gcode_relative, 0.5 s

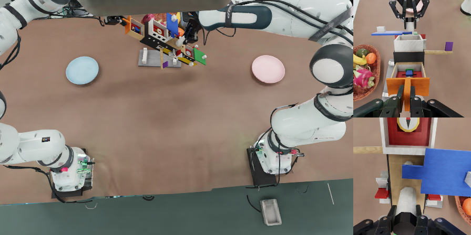R 490 -108 308, 5 39 -92, 100 2 6, 31. L 492 161 437, 1 -54 -84, -100 3 -3, 9. Camera -203 -15 1121, 34 -2 -94, -8 -100 -1

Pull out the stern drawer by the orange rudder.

T1 G91 G1 X0.2 Y-0.5 Z-0.6 A-0.2 B0.1 C0.2 S0.2
T2 G91 G1 X0.0 Y0.3 Z-0.3 A0.0 B0.0 C0.0 S0.0
